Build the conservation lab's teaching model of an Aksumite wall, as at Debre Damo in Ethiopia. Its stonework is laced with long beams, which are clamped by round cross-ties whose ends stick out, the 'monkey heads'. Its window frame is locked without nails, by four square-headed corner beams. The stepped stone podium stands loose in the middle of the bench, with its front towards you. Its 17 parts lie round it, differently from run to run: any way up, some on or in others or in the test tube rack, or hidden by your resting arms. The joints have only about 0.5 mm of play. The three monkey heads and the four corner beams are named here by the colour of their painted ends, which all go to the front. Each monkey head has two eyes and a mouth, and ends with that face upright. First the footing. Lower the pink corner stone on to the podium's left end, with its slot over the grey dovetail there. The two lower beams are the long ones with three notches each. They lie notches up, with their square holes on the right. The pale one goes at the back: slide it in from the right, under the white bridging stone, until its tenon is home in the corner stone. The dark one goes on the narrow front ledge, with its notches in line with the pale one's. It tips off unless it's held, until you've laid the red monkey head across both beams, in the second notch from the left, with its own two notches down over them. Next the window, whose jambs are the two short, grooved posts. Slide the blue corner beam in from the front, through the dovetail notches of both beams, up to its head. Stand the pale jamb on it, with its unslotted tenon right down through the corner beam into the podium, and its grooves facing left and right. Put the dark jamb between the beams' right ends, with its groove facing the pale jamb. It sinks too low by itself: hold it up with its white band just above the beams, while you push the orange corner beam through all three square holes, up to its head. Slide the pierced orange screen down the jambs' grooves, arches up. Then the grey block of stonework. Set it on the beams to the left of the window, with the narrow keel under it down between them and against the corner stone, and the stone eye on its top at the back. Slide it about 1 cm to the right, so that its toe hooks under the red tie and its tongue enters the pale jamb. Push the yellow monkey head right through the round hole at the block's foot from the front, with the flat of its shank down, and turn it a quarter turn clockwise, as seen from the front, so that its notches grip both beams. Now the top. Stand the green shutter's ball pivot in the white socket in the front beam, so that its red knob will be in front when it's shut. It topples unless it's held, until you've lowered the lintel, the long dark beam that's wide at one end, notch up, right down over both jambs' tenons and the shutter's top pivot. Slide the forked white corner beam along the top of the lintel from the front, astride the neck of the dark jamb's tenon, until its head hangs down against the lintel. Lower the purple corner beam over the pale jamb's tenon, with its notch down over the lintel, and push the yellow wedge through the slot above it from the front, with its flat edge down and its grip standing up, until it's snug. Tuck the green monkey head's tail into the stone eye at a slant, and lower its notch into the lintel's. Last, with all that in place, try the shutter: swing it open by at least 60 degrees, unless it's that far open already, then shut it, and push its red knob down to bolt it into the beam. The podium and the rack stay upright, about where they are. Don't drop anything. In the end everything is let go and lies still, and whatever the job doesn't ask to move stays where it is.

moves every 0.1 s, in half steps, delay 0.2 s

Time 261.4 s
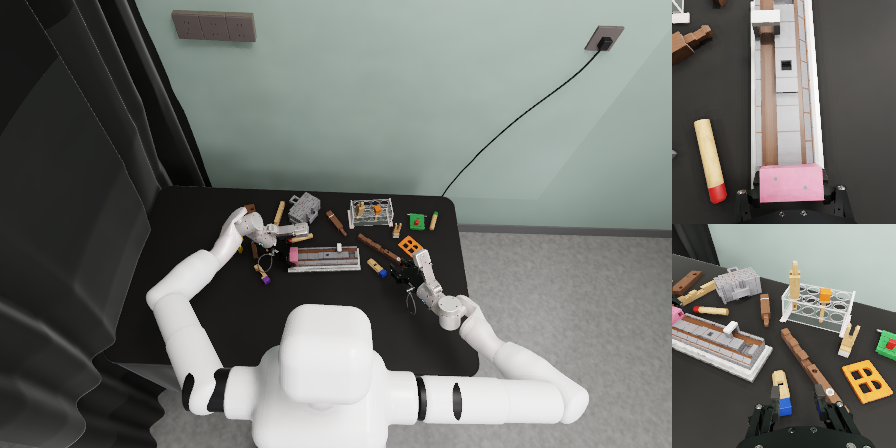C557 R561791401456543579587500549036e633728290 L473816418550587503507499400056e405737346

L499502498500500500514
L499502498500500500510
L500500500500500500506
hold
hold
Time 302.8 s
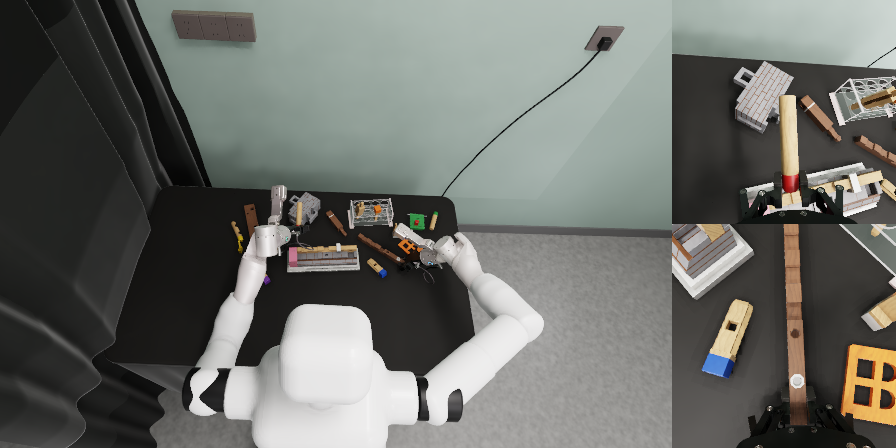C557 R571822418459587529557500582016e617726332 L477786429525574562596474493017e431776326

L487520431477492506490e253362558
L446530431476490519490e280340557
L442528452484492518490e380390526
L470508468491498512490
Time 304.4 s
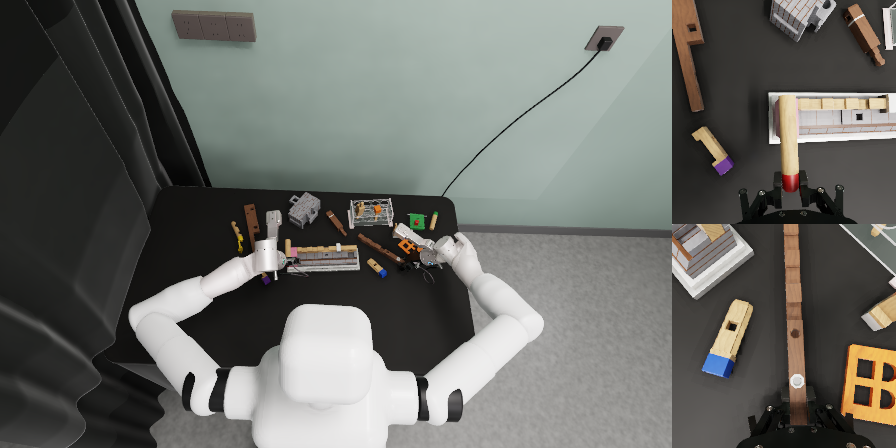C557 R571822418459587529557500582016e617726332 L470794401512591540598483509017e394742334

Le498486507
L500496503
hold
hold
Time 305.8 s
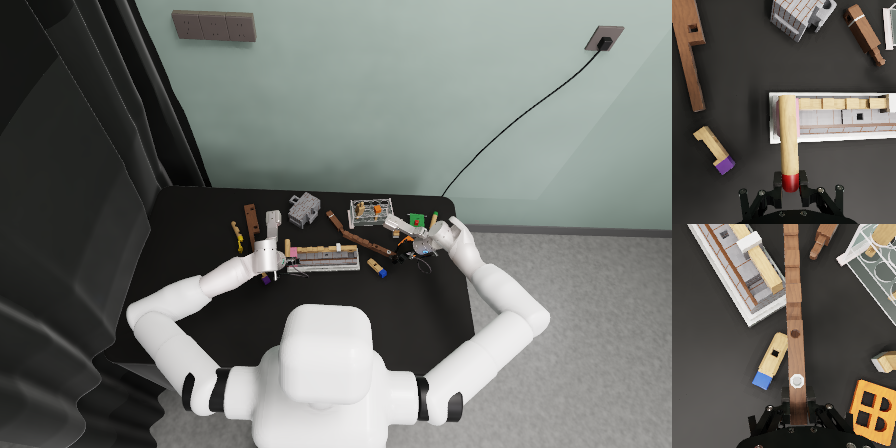C557 R558803416453586520541501591016e617718333 L470794401512591540598484509018e393741334

R433484499500474500490e466506534
R428484496500472500490
R435486495500474500490
R438498498499474498490
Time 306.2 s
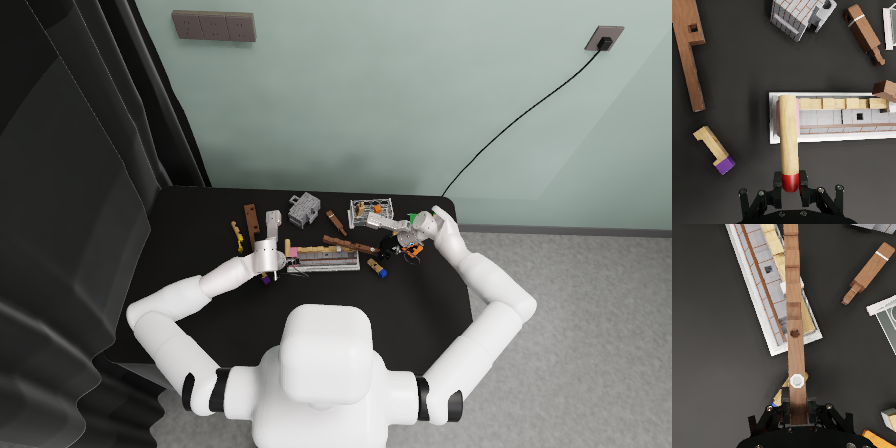C557 R544799416450586511521500598016e610718340 L470794401512591540598484509018e393741334

R439510497500472497490
R442514495500476497490
R463526496499484498490
R478530502499490498490
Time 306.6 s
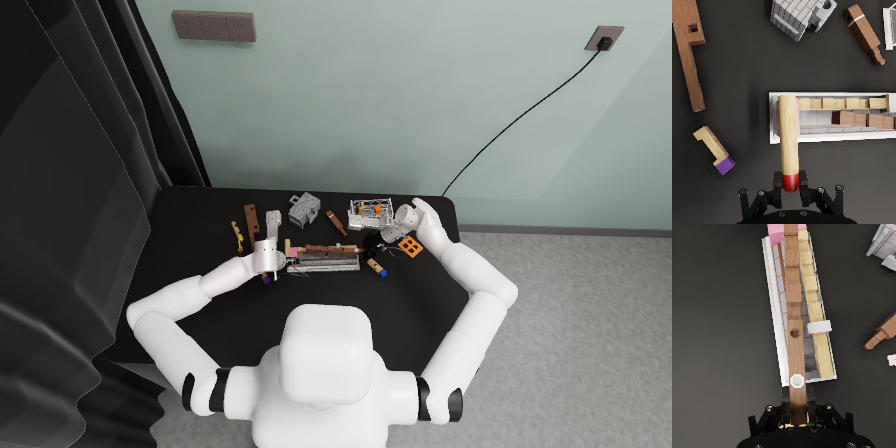C557 R530798415449586501502500600016e601718347 L470794401512591540598484509018e393741334

R487532500498494497490
R487526500499494498490
R490522500
R496516501499496498490
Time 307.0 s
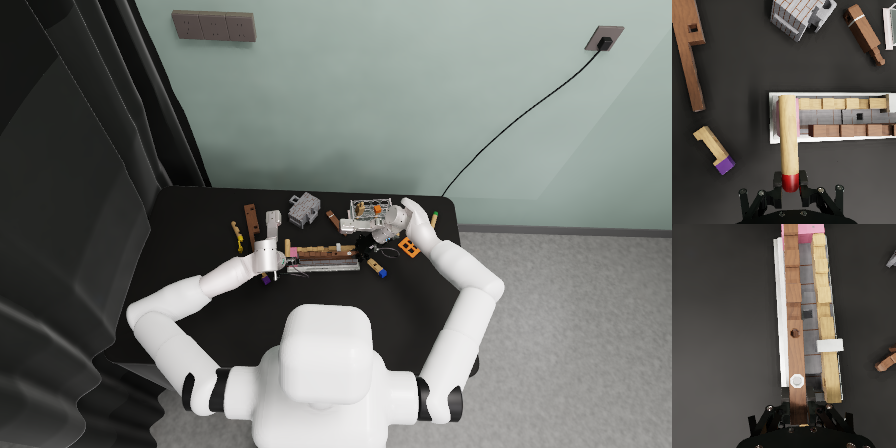C557 R525804415450586497494500600016e595721351 L470794401512591540598484509018e393741334

R498514501
R500514500
R502518499
R500518500
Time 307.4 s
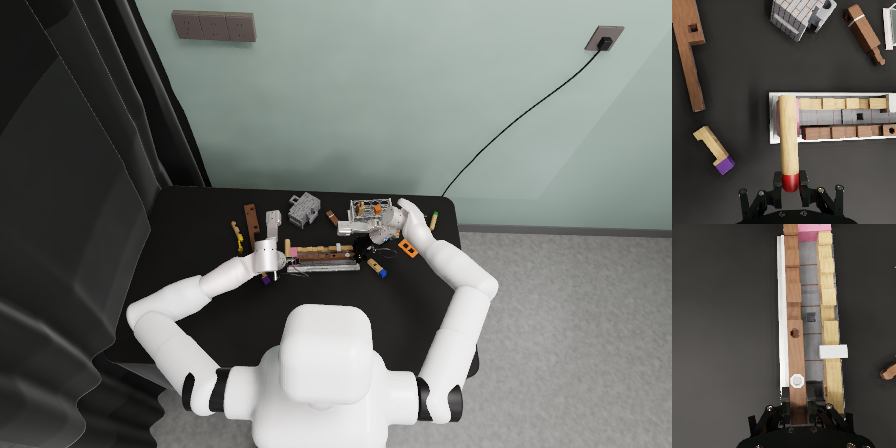C557 R524806415450587496492500600016e593722352 L470794401512591540598484509018e393741334

R500514500
R502506499
hold
hold
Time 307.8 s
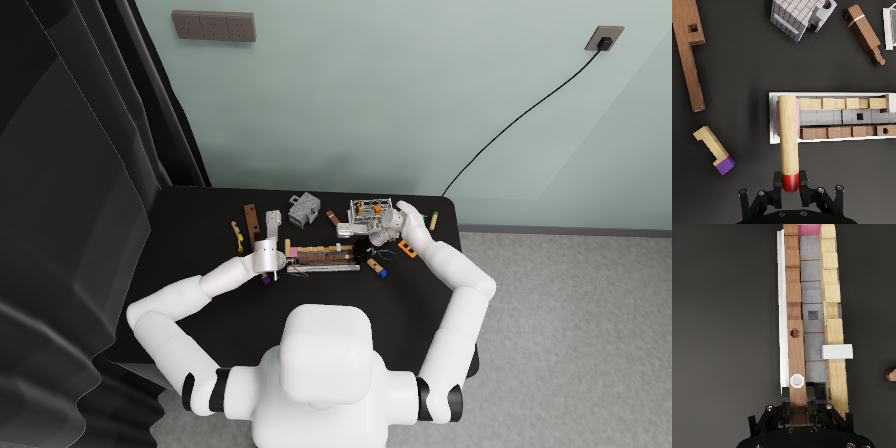C557 R524809415450587495492501600016e592723352 L470794401512591540598484509018e393741334

hold
R503504500500502500507
R503504500
R500506500
R497508500
R498508501
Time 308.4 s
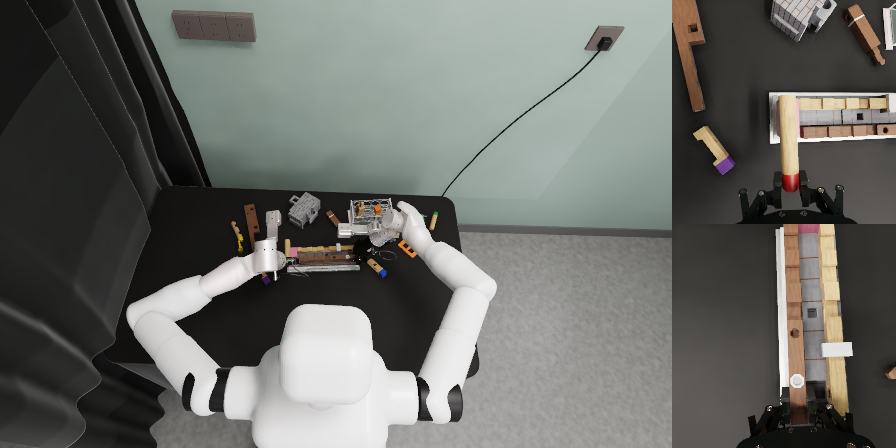C557 R525809415450587496493501600016e593724352 L470794401512591540598484509018e393741334

R498508501
R495506504
R494506505
R495504504
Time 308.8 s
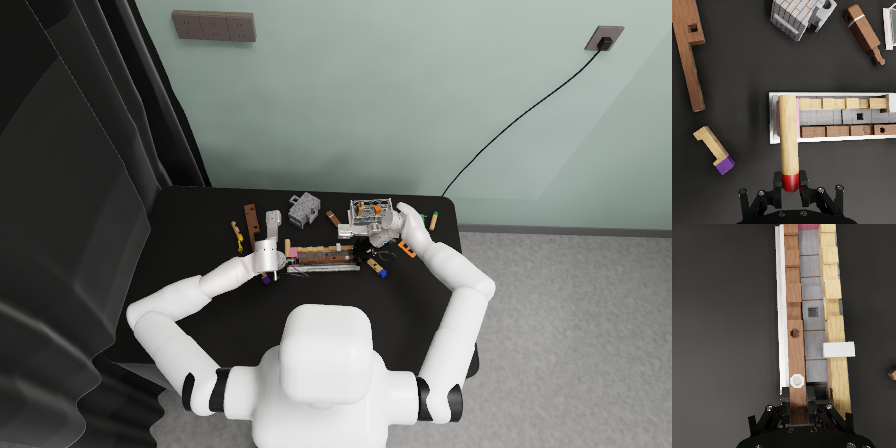C557 R525811415450587496493501600016e592724352 L470794401512591540598484509018e393741334

hold
hold
hold
R498502501500500500509
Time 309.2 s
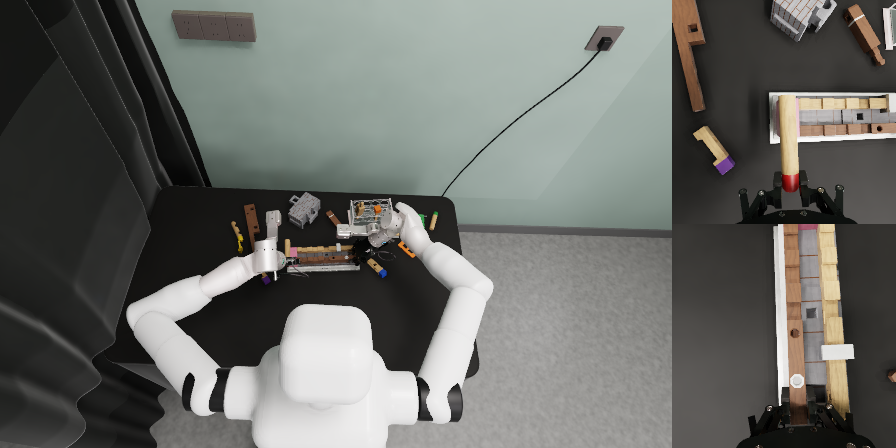C557 R524811415450587496493501600016e591725352 L470794401512591540598484509018e393741334

hold
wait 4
L523514507497500505490
L550528514497500510490
L554526514499502508490
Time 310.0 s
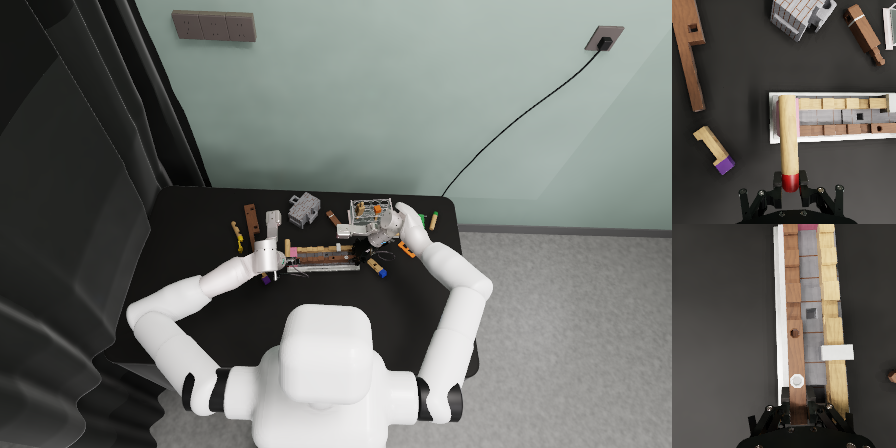C557 R524811416450587496493501600016e591725352 L470795401511591539598484509018e395740335

L550524514500502510490e550478550
L548524518499500511490
L548522516500502510490
L526512510
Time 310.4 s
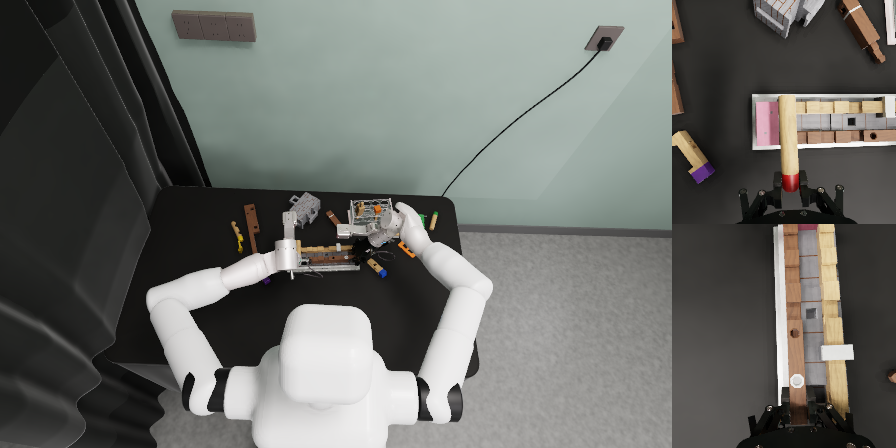C557 R524811416450587496493501600016e591725352 L480800404505592538599491510017e404739344

L521512507499500506490
L522512508e530484522
L526512507499500506490
L519510508
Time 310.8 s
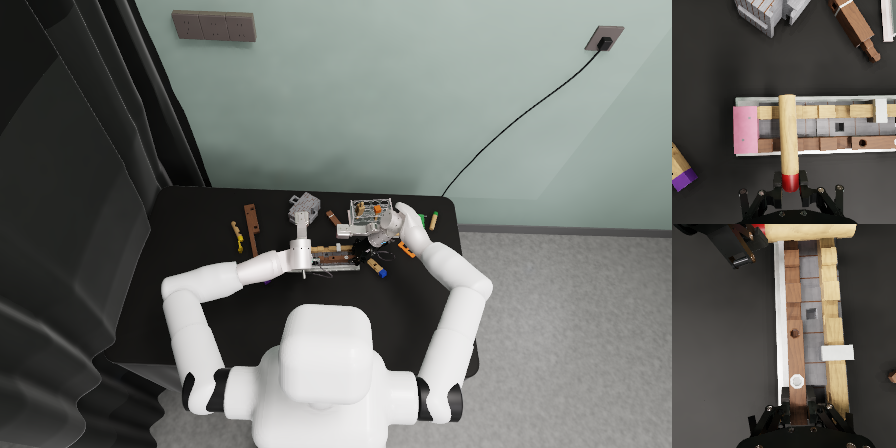C557 R524812416450587496493501600016e591725352 L486803406501593538599495509018e412738350

L517508505
L512508506500500503490
L514508504e518484514
L512508503500502503490e518482514
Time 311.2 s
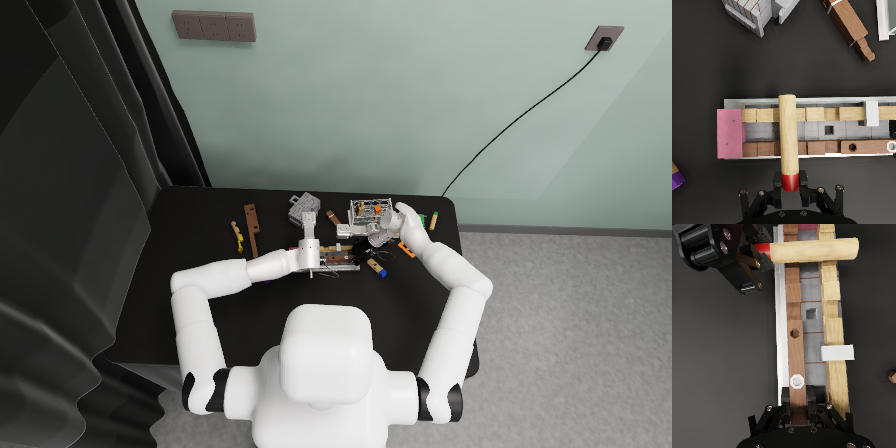C557 R524812416450587496493501600016e591725352 L490805407499593537599497510018e417736353

L511504507
L507504502
L504502499
hold
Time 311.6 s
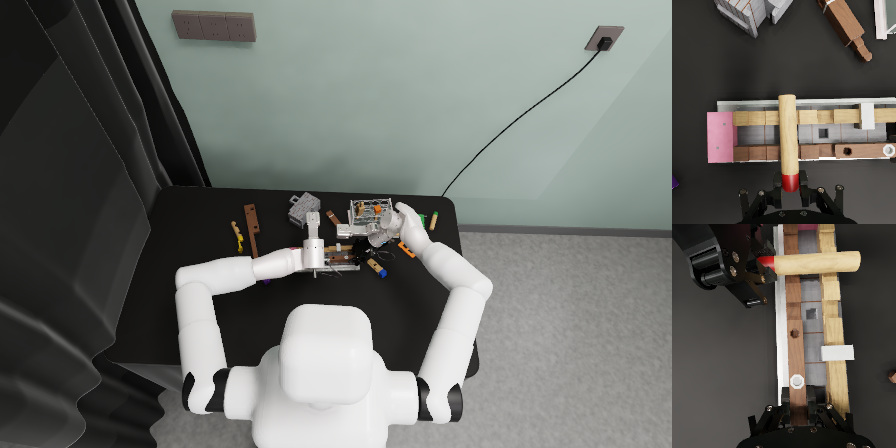C557 R524812416450587496493501600016e591725352 L492806408498593537600499509018e419735354

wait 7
L500502500500500497509
L500506500501500494500
L497508500501500492500
L500506500501500492500
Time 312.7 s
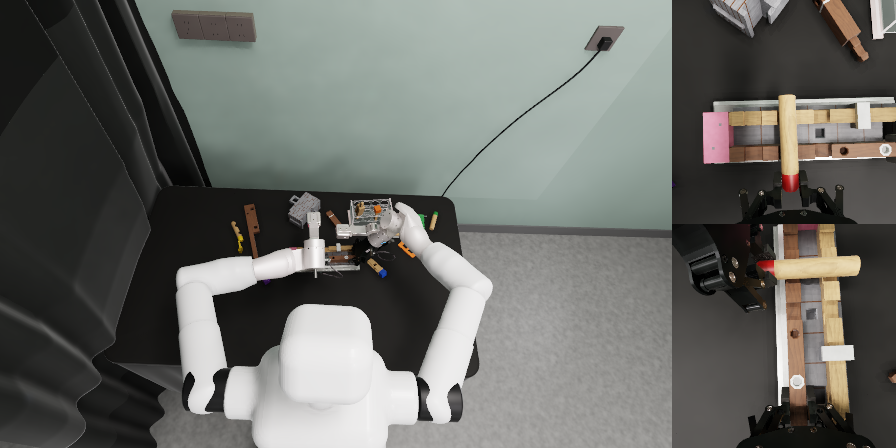C557 R524812416450587496493501600016e591725352 L493807408500593537600497509018e419735354

L498506501501500492500
L500506500500500490500
L497506500499500493500
L499506498
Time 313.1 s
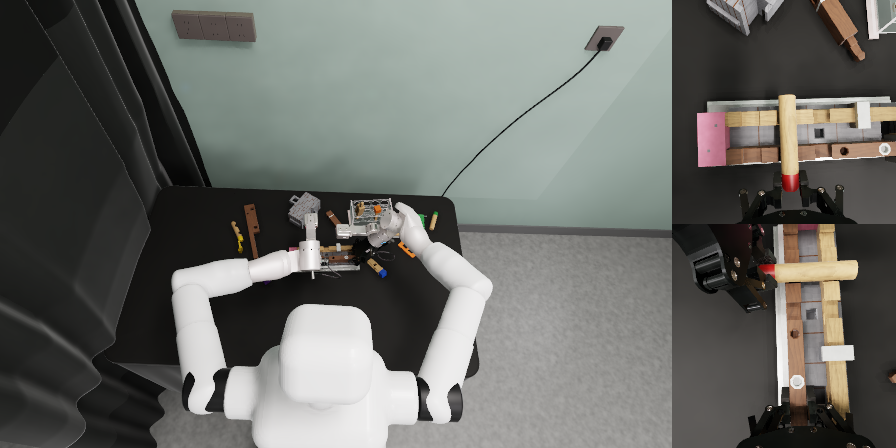C557 R524812416450587496493501600016e591725352 L493808408505592538599492508018e417736353

L500506500
L500506500
L500504500
hold
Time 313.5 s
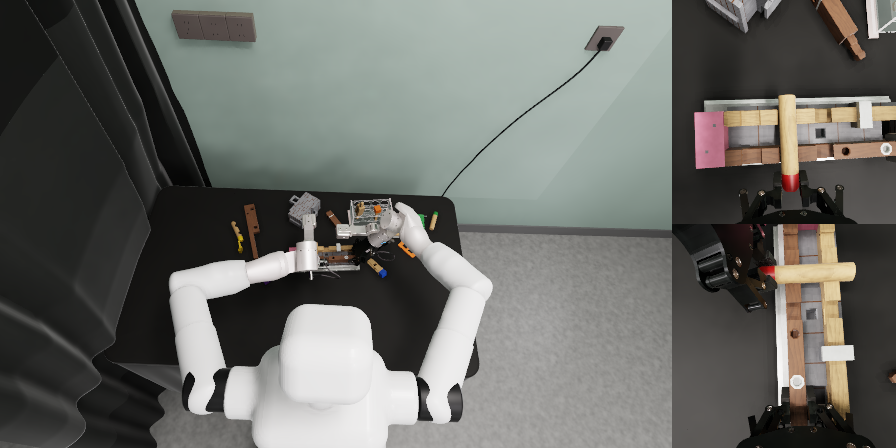C557 R524812416450587496493501600016e591725352 L493809408507592538599490508018e415737352

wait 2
R500500500500500500514 L498502501500498500514
R500500500500500500511 L500502500500498500510
R500500497499500498506 L500500500500500500506
hold
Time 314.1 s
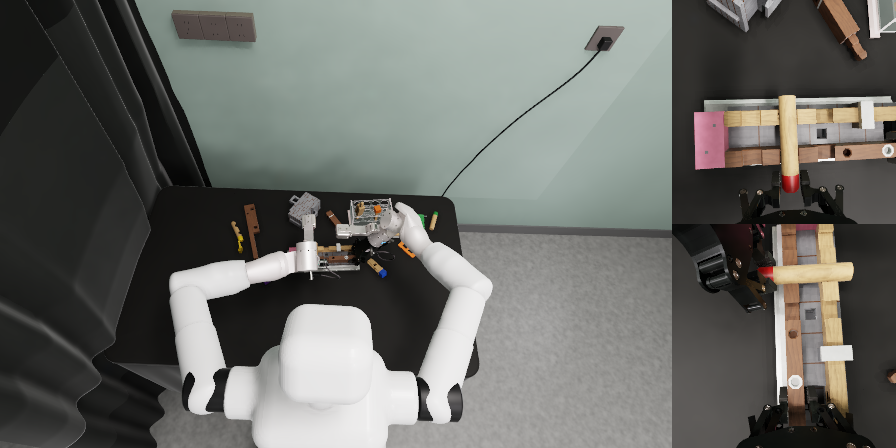C557 R524812416450587496493500600027e591725352 L493810408506592538599490509028e415737352

hold
hold
R508486501 L498486494
R516474500 L499472488
R521468504 L499462488
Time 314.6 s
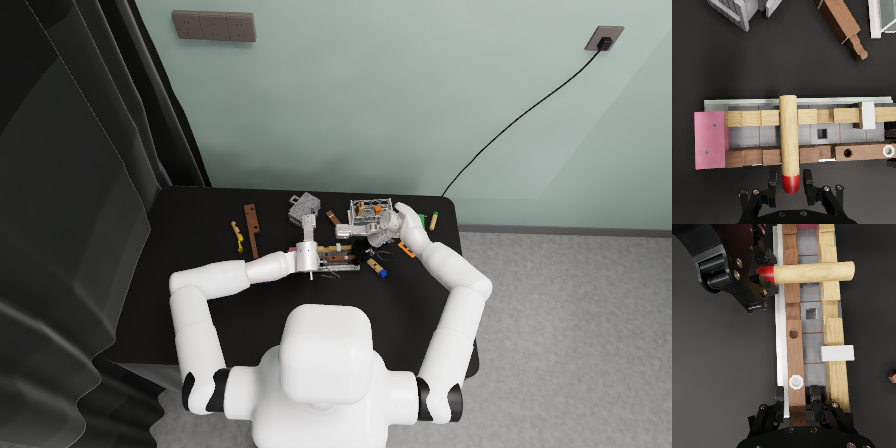C557 R524811415451587495493501600027e591724352 L493810407506593537599490508028e415736352

R521466504 L498460491
R512478503 L499474496
R504492502 L500488500
L498496501
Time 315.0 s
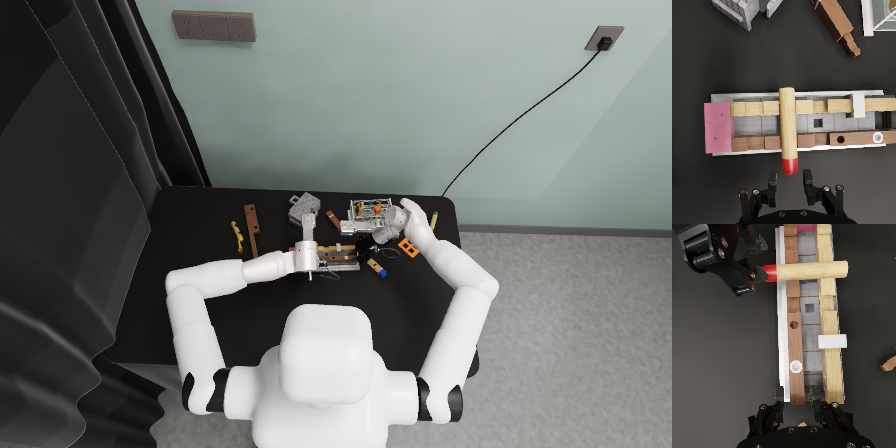C557 R528806416451587496493501600027e593722351 L492804405506592538599490508028e414735352

L498496501
hold
hold
hold
hold
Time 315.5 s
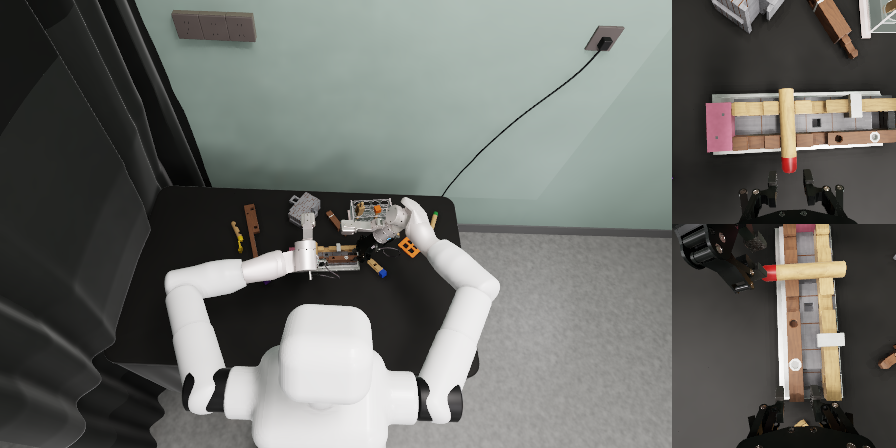C557 R528806416451587496493501600027e595721350 L492803405507592538599490508028e412734351

hold
R513494494502512506509 L472494499512508499500
R527490486505526509509 L442488500524516499500
R527492486502520506506 L446494496516512500500
R520494484502518506500 L450496491514514499500
R524494486505526509500 L439490497524520499500
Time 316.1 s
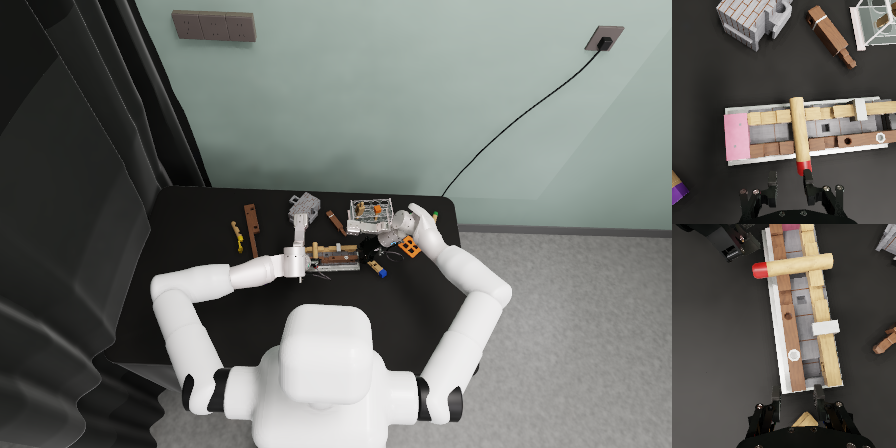C557 R532805414448585503505499600035e603721346 L484801406510588547599488500028e403733346

R526498485502520506500 L444498493516512500500
R524502481501518507500 L449500490513512500500
R525502483503524510500 L441492496522518498500
R526506485502520506500 L445500492516512500500
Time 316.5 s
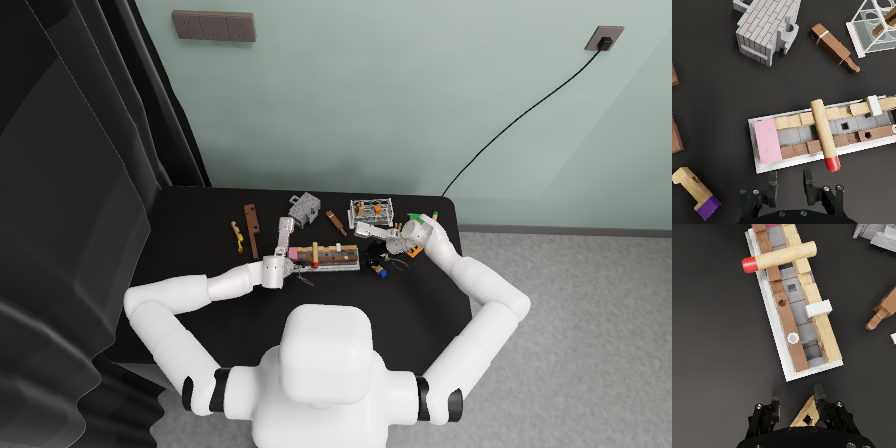C557 R535804412445583513519497598035e611721339 L476798406517580557599487489028e392731337

R524506481502520506500 L446502489516512500500
R525506483502526509500 L441494493522518498500
R525510483499520506500 L443502492513510500500
R522510483502520506500 L443500492513510500500
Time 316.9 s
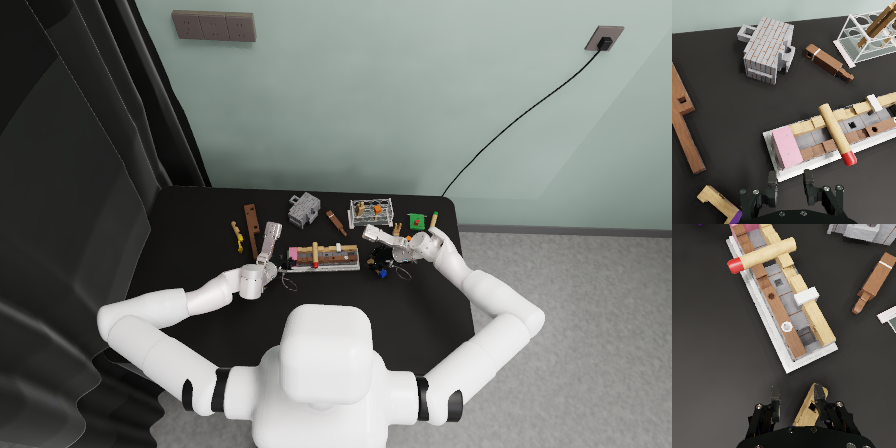C557 R541804410444579526538496592035e619723330 L464795406527569568596489473028e381727322

R526508485505526509500 L439492494522518498500
R524512481501518507500 L442502495516510500500
R522512483502518506500 L441504493514510499500
R526512485503526508500 L438494495522518498500
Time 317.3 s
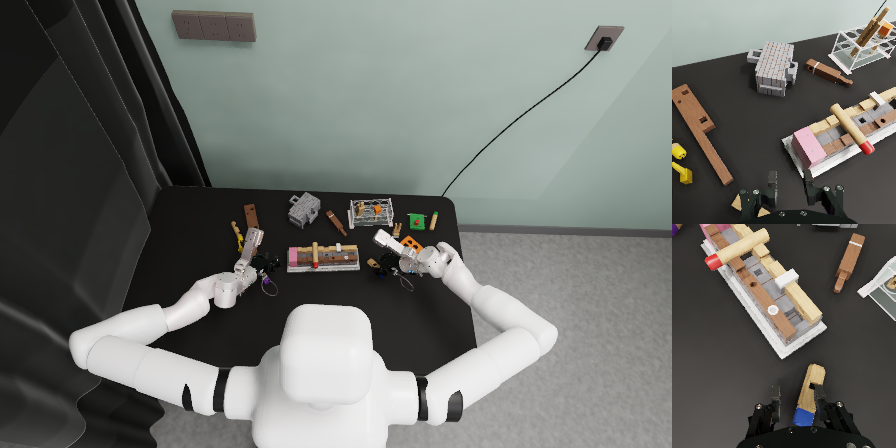C557 R546806407445576535550496586035e623725323 L455793406533560573593492464028e375724310

R524514481501520507500 L436502497514508502500
R518514484502516506500 L446504496511506501500
R519514488502518506500 L456498496514512499500
R519516485499518506500 L449504497513510500500
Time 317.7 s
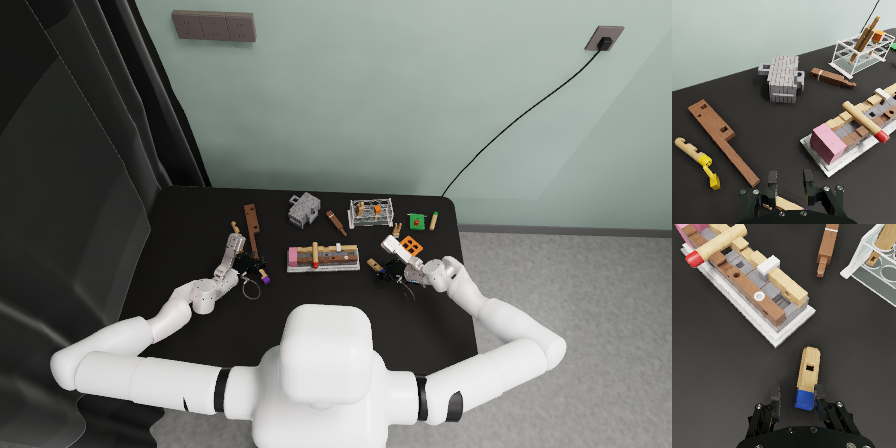C557 R551808405448572546564497577035e627726315 L445790406542549576588497453028e373721299

R516514488501512504500 L459506497510506500500
R511514489501510504500 L478506497
R513518490501512504500 L490508497
R511518489500510503500 L499508496
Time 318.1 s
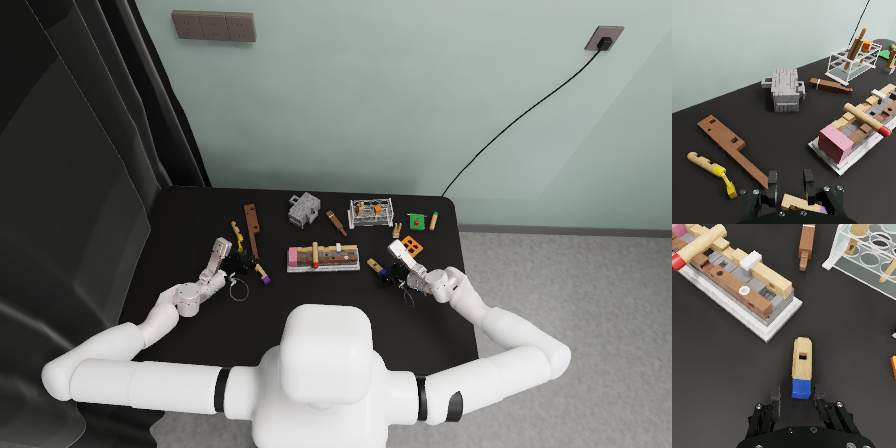C557 R554810403451570552571498570035e628726312 L438789406546542578586500449028e372720295

R510516487500508503500 L499508496
R508514491500508503500 L498506497
R508516491500508503500 L498506497
R508514491500508503500 L499506498
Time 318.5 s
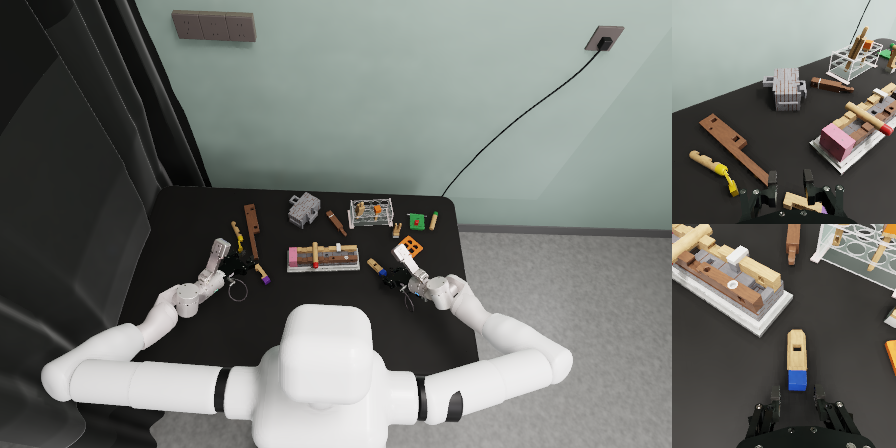C557 R557813402453568556576499565035e629727309 L437790405546542578586500449028e372720295

R507510492 L499504498
R501506494
R500504497
R500504497
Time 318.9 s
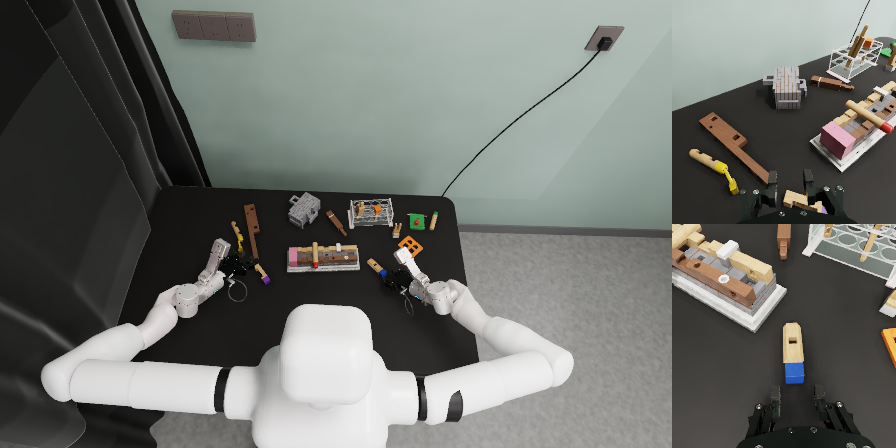C557 R558814401455568558579500562035e629727308 L437790405546543578586500449028e372720295

R500504497
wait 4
R493510508
R488518514502502499500
R486518511
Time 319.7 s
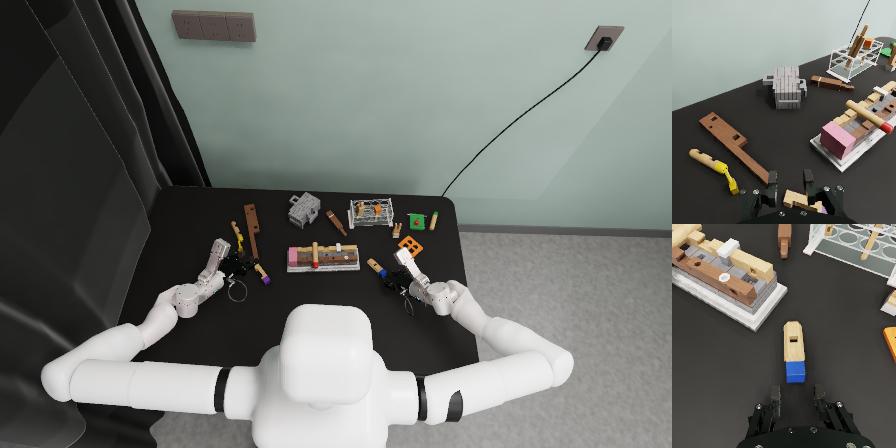C557 R558815401454568558579500562035e629728309 L437790405546543578586500449028e372720295

R488516507
R492514509
R492512509
R495508507
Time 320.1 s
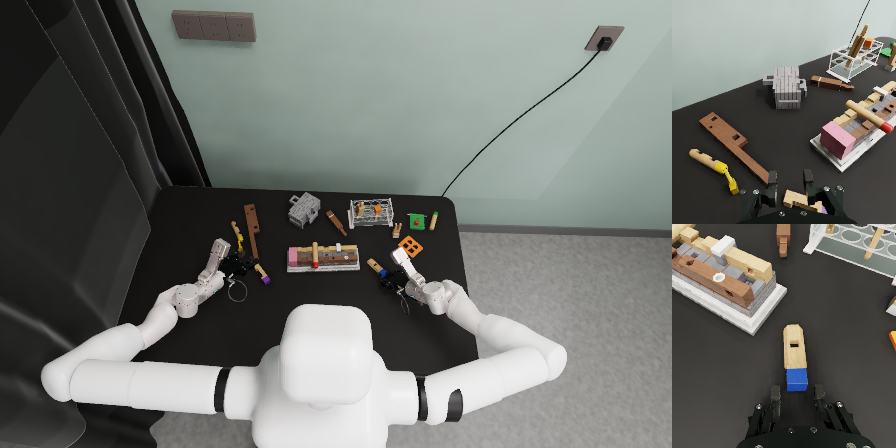C557 R556819403455568559579500561035e628730312 L437790405546543578586500449028e372720295

R493508508
R493508508
R492510509
R495506507
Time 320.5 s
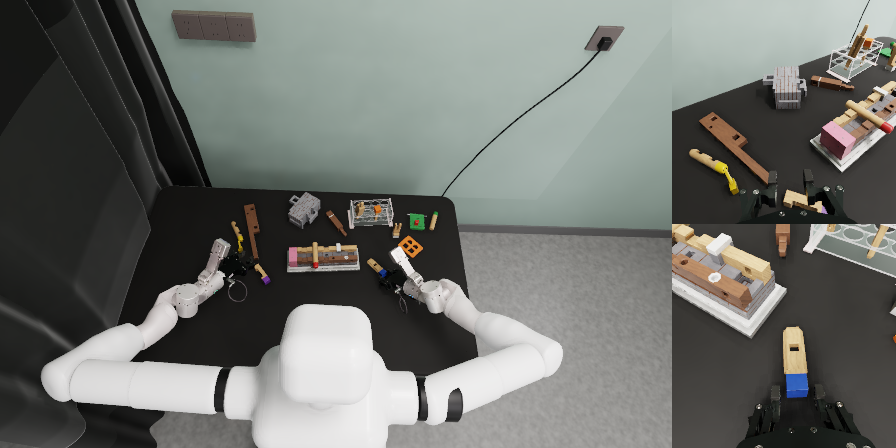C557 R555820405455568558579500561035e627731314 L437790405546543578586500449028e372720295

R497502502500500500464
R498500501500500500464
R498500501500500500477
R500500500500500500479
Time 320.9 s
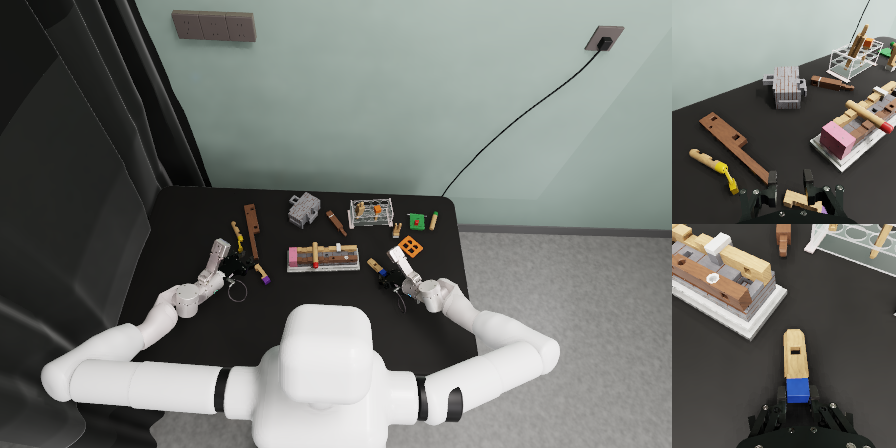C557 R554821406455568558579500561022e626731315 L437790405546543578586500449028e372720295

R500500500500500500479
R500500500500500500479
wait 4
R500480497
R499460493
R490434487503504500490
R480422480504508502490
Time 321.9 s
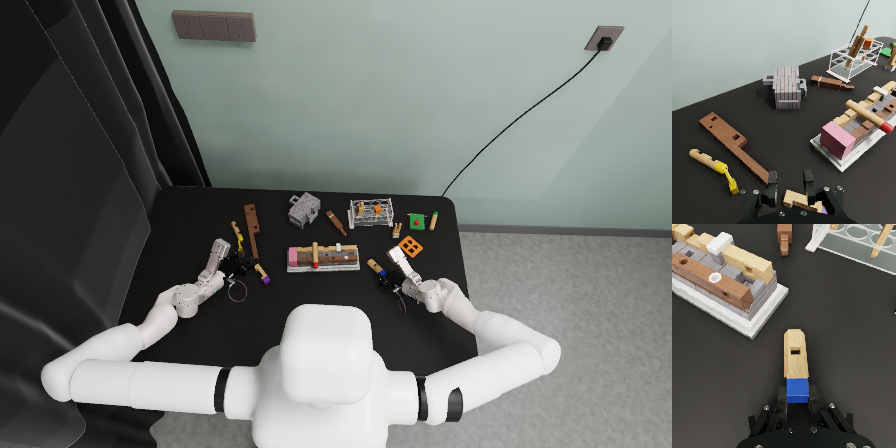C557 R554818404455568558579500561022e627730314 L437790405546543578586500449028e372720295

R460412468507512505490
R448408460508516504490
R438430460508516504490
R432452465508516504490
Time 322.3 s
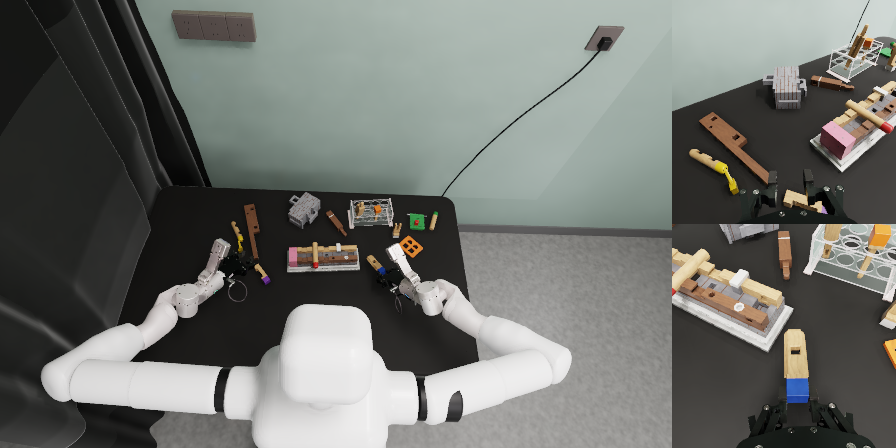C557 R550805400460566563584499554022e629727310 L437790405546543578586500449028e372720295

R430468466508516504490
R423480467508516507490
R421490468507518505490
R420496466507518505490e446572563
